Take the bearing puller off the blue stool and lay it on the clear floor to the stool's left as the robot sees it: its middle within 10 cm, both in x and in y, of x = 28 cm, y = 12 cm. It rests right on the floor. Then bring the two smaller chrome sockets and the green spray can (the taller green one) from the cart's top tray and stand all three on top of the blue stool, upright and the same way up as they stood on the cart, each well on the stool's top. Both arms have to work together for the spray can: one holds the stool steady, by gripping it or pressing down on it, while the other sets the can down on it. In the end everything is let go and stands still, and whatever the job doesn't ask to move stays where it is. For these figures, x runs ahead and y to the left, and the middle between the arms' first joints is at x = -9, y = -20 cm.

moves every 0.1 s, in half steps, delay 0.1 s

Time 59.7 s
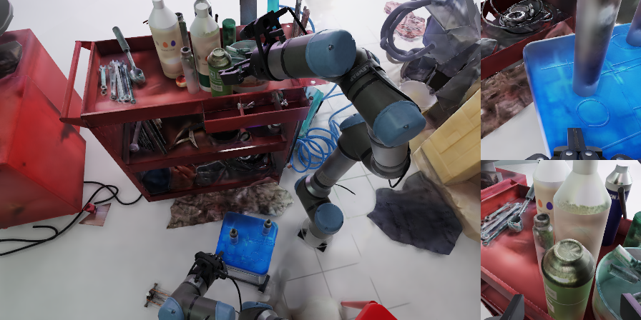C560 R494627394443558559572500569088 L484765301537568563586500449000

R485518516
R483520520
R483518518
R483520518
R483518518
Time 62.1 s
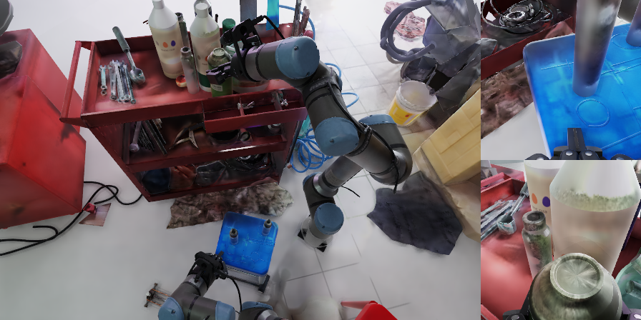C560 R484637404443558558572501570067 L484765301537568563586500449000

R500434500
R500428500
R501424494503500500490
R504426489
R517428462511500504490
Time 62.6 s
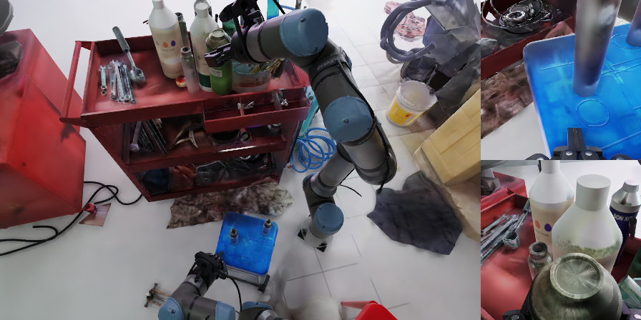C560 R484622404443557559572500570067 L484765301537568563586500449000

R527430443516500505490
R533430428514500519490
R537430433507500530490
R533444441502498533490
R529450451501498529490
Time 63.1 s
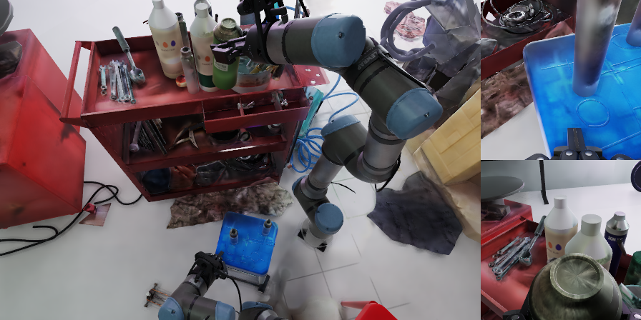C560 R491607391437544563572504569067 L484765301537568563586500449000

R515472474500500517490
R507486490500500507490
hold
hold
hold
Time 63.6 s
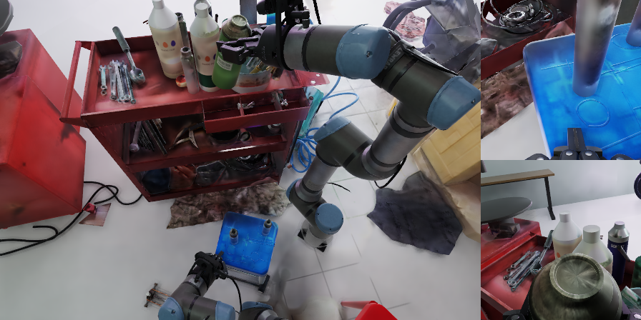C560 R494602386432537563571510570067 L484765301537568563586500449000

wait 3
R487524465494494495490
R466582381478478484490
R463654283463464467490
R480620333474472475490
R515628326473476467490
R544628335477480465490
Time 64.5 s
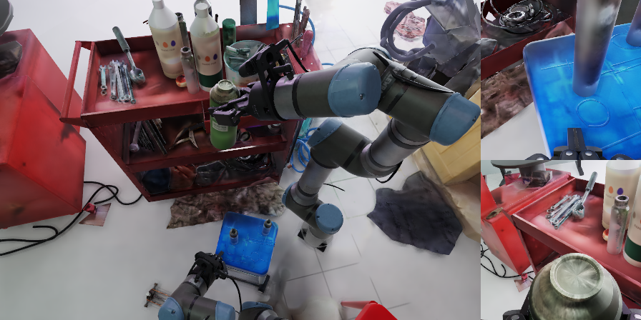C560 R489623356430558543559513579067 L484765301537568563586500449000

R555632332477482462490
R533560428491494482490
R509514486
hold
hold
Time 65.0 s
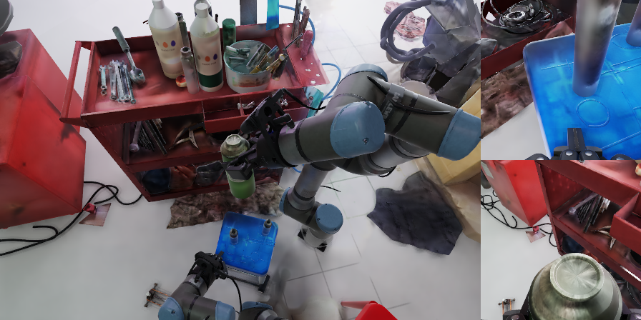C560 R495641333439573530555511583067 L484765301537568563586500449000

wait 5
R498506494
R497524480500504497490
R495550459501510494490
R492578439501516492490
R493604423501522492490
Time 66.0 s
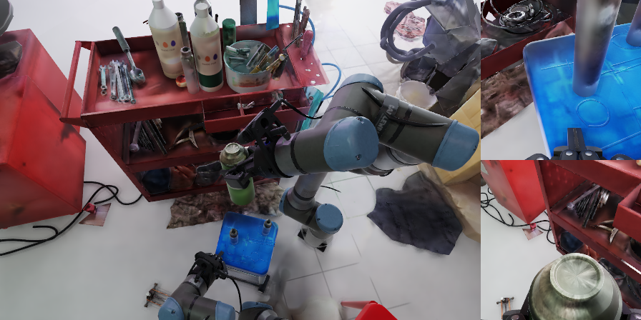C560 R495647329442574533558510581067 L484765301537568563586500449000

R498626417503528490490
R508644417504532489490
R516658424508536491490
R524670432511538494490
R534674445514540499490
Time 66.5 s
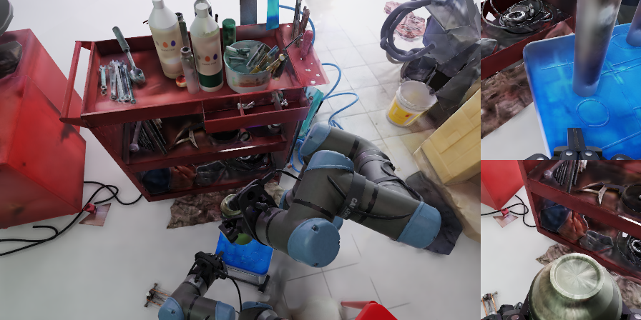C560 R496678311457577548577502564067 L484765301537568563586500449000

R541674462516538501490
R548666477519538506490
R550656493520536507490
R551638505520532510490
R548620514520528510490
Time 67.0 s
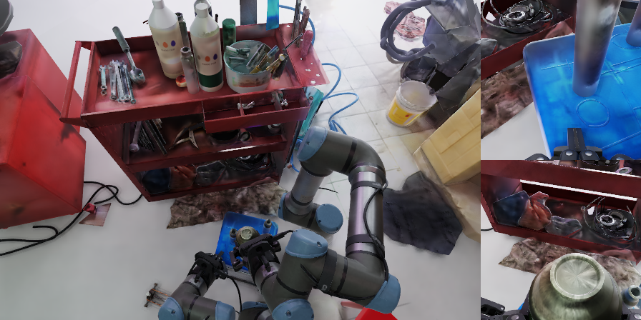C560 R506717305473567569592498538067 L484765301537568563586500449000

R543594518517522510490
R532568516514516509490
R520542510509508506490
R508518504
R503504500
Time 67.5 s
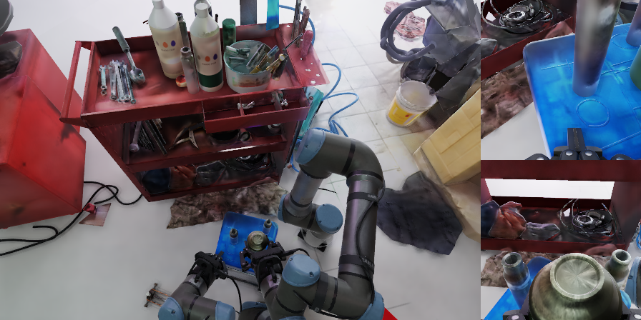C560 R514734308480558579597501525067 L484765301537568563586500449000

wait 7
R500502500
R500504500
R500506500
R500506500
R500506500
R500506500
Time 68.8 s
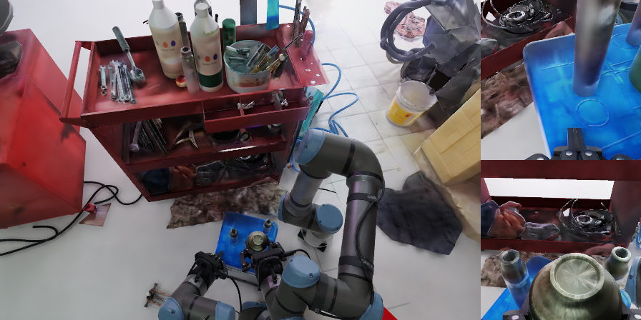C560 R514735308480557579597500525067 L484765301537568563586500449000

R500506500
R500506500
R500506500
R500506500
R500506500
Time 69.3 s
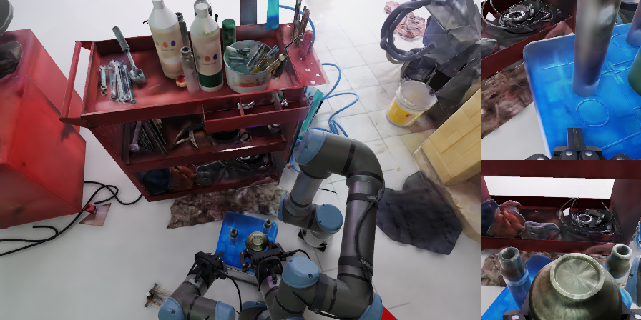C560 R514736308480557579597500525067 L484765301537568563586500449000

R500504500
R500506500
R498506501
R498506501
R500500500
hold
R500498500
hold
R500498500500500500522
R500500500500500500522
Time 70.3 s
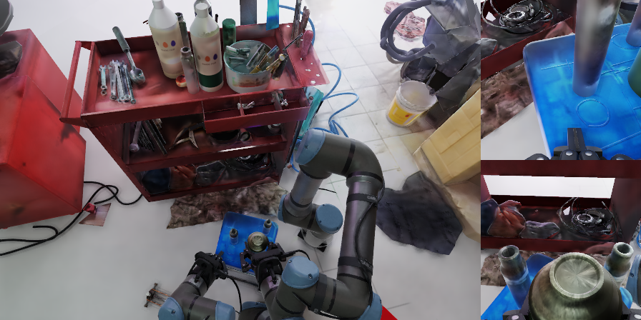C560 R514737308480557579597500525067 L484765301537568563586500449000

R500500500500500500522
R500500500500500500516
hold
hold
hold
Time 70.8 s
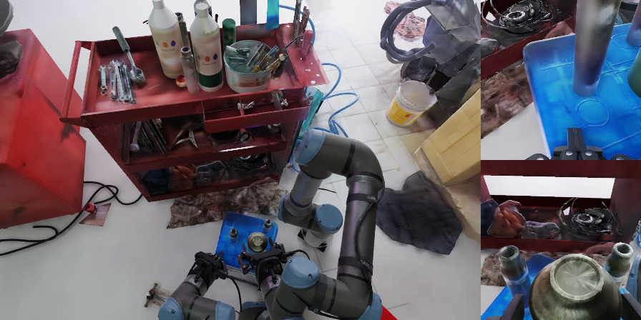C560 R514737308480557579597500525088 L484765301537568563586500449000

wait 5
R502482489
R505466476
R512440459
R515428449
R514416442
R514414442
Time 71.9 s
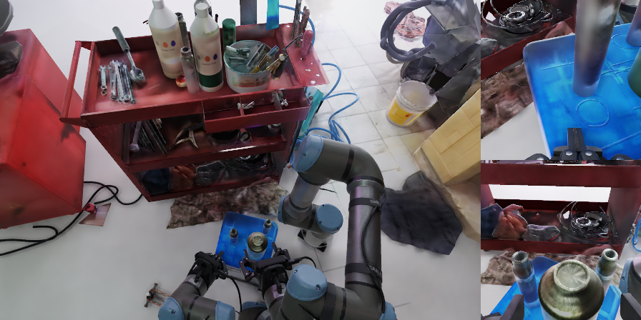C560 R516725300480557579597500525088 L484765301537568563586500449000

R513424448
R513434453
R508464474
R503486490
hold
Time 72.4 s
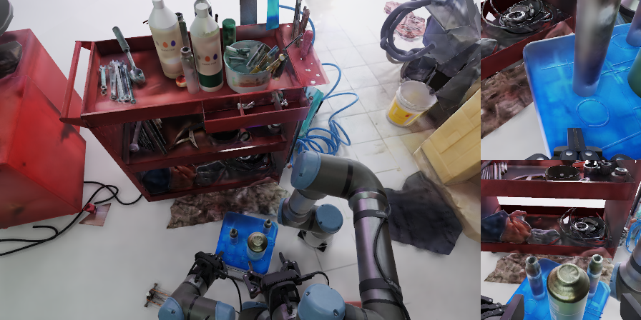C560 R518711290480557579597500525088 L484765301537568563586500449000

hold
hold
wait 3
L497478492500500500514
L493454488
L487416480501500502540
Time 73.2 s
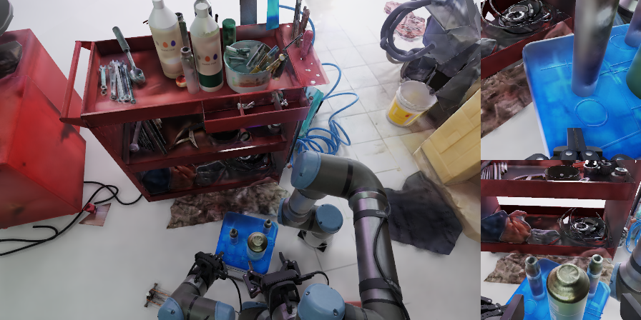C560 R518711291480557579597500525088 L484763300537568563586500449007

L486400475500500500529
L485398476500500500540
L487412480500500500540
L492450489500500500540
L495480494500500500532
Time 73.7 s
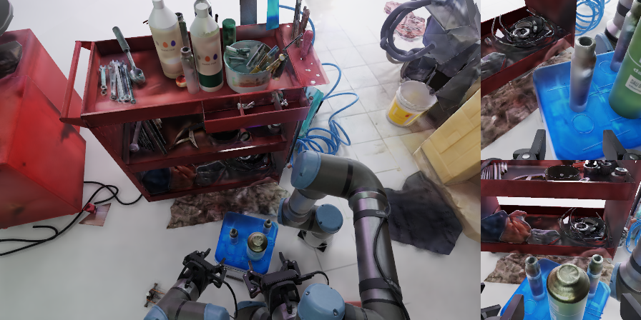C560 R518711291480557579597500525088 L481742296537568563586500449061

L499500498500500500519
L500500500500500500506
hold
hold
hold
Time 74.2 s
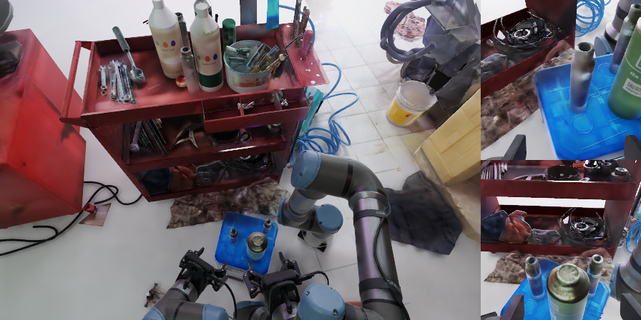C560 R518711291480557579597500525088 L481741295537568563586500449087

hold
hold
hold
hold
hold
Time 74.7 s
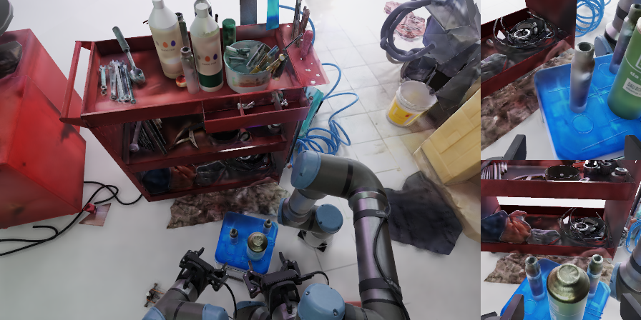C560 R518711291480557579597500525088 L481741295537568563586500449087

hold
hold
hold
hold
hold
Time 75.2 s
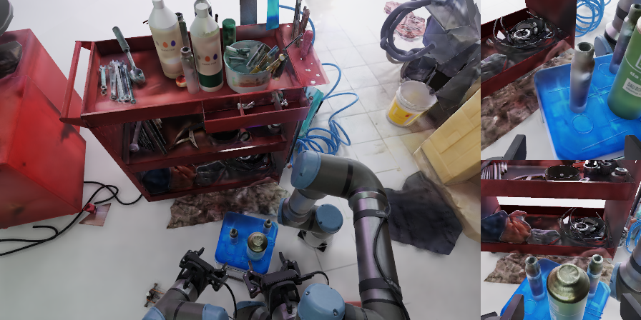C560 R518711291480557579597500525088 L481741295537568563586500449087

hold
hold
hold
hold
hold
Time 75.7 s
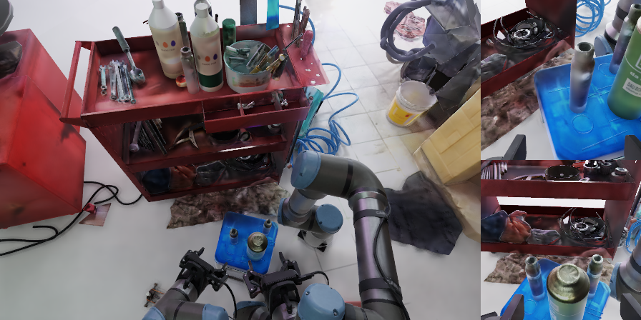C560 R518711291480557579597500525088 L481741295537568563586500449087

done
